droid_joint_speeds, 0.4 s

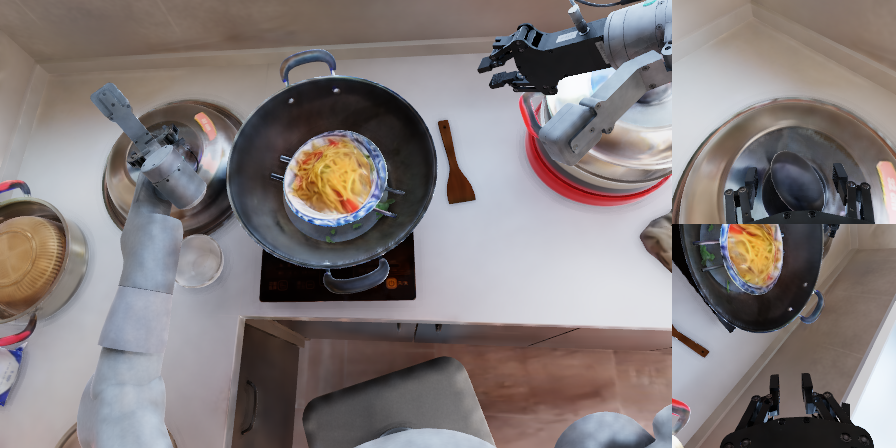R joints 124 82 -98 -95 24 -28 71, 452 -294 381, 51 55 -66, 47 47 75, 21. L joints -62 17 54 -56 -83 25 60, 721 243 126, 75 34 -57, 41 -91 0, 70. Camera 146 -56 874, 36 1 -93, -31 -94 -13

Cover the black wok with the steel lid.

[0.00, 0.00, 0.00, 0.00, 0.00, 0.00, 0.00, 0.70, 0.00, 0.00, 0.01, 0.01, 0.00, 0.00, 0.00, 1.00]
